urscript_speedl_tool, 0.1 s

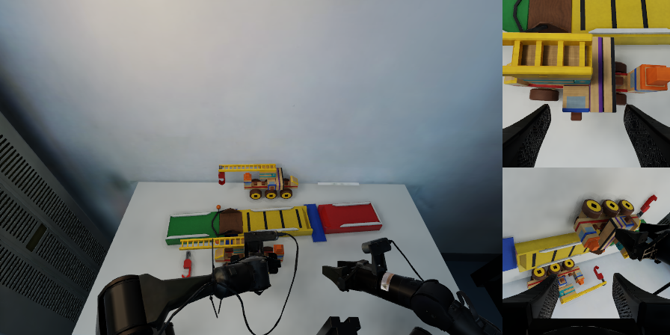R 208 660 275, -59 60 54, -80 -45 -39, 54. L -2 745 332, -3 87 50, 100 0 5, 78. Camera 872, -1 72 70, 100 1 0

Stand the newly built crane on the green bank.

speedl(in_tool([0.000, 0.000, 0.000, 0.00, 0.00, 0.00]), a=5) # right
rq_move(118) # right
speedl(in_tool([-0.004, 0.010, 0.052, 0.00, 0.00, 0.00]), a=5) # left
rq_move(53) # left
